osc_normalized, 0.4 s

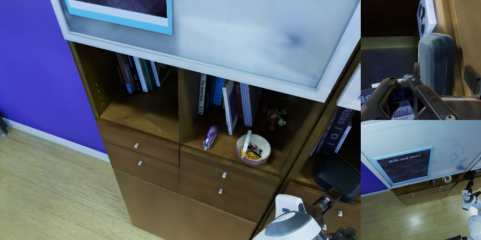R 710 -314 38, 79 -58 -20, -16 12 -98, 61. Camera 238 -19 756, 63 23 -74, 33 -94 0

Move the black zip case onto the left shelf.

[0.099, -0.067, -0.023, 0.000, 0.000, 0.000, -0.39]
